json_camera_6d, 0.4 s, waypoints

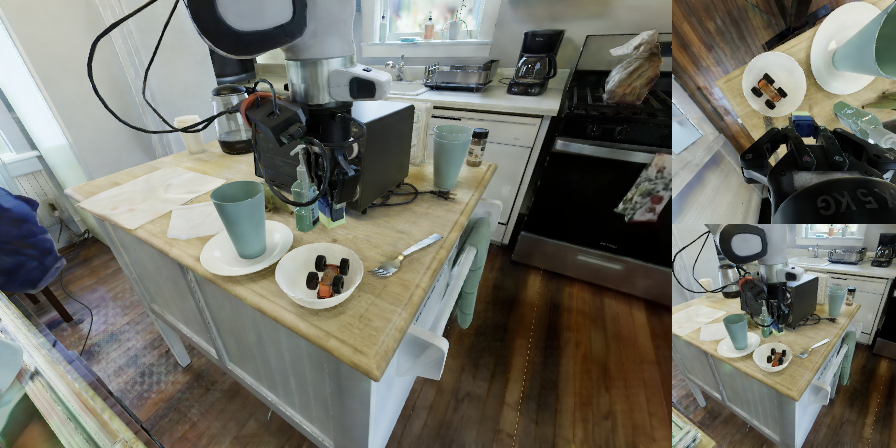R -8 -25 481, 5 83 55, -51 -45 73, 33. Camera 350, -4 -84 -54
{"arm": {"position": [-0.008, -0.025, 0.481], "rotation": [-0.860, 0.313, -0.404, -0.509, -0.453, 0.732], "gripper": 0.033}}

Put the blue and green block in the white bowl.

{"arm": {"position": [-0.049, -0.007, 0.448], "rotation": [-0.971, 0.157, -0.180, -0.236, -0.515, 0.824], "gripper": 0.000}}
